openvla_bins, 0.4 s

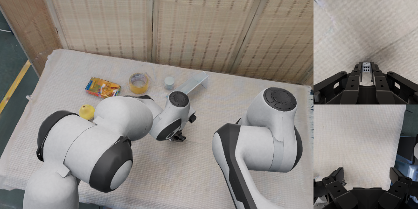R 258 147 844, -1 49 87, -8 87 -49, 85. L 68 142 1169, -2 49 87, 68 65 -35, 15. Camera 1116, 2 -49 -87

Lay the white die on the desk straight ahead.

128 128 128 128 128 128 255 128 128 127 128 128 128 131
